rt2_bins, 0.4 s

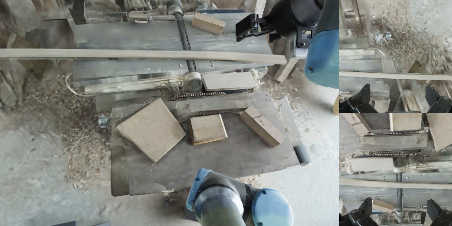R 408 -326 437, 45 -2 -89, 8 100 2, 88. L 415 372 440, 49 -4 -87, 7 100 -1, 88. Camera 66 1 799, 41 -17 -90, -19 -98 10

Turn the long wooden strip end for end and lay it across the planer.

0 139 141 119 130 129 118 0 139 130 118 128 128 119 0
